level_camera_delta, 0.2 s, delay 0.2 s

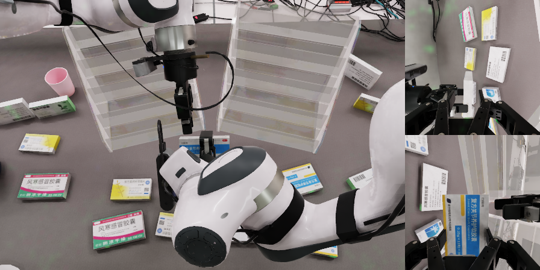R -6 625 325, 3 67 74, -2 -74 67, 73. L -55 578 372, 9 76 -64, 0 65 76, 50. Camera 799, -3 86 52, 100 4 0

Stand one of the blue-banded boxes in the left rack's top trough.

R485502508504500504501 L500500500500500500501
